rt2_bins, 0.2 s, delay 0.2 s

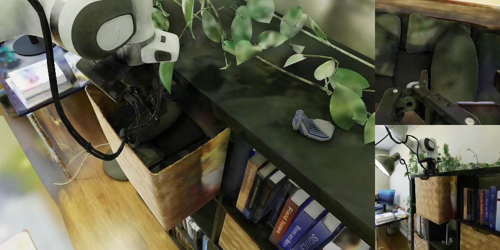R 528 118 286, -2 -1 -100, -6 100 0, 87. Camera 305 -297 778, 43 49 -76, 75 -66 0

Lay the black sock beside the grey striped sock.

0 128 128 122 128 128 128 0
